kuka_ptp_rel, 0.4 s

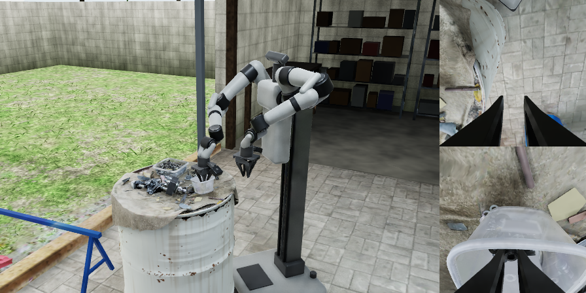R joints -53 -9 -76 -70 -23 49 -74, 426 153 51, 0 -2 -100, 92 38 -1, 13. L joints -66 91 -82 -121 -32 -26 -55, 277 294 131, 0 1 -100, -59 81 1, 21. Camera 896 1711 823, -31 -89 -34, -94 33 0

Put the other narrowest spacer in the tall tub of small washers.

R: PTP_REL {A1 -0.01, A2 0.01, A3 0.06, A4 -0.05, A5 0.11, A6 0.04, A7 0.31}
R: GRIP(24.8)
L: GRIP(20.8)
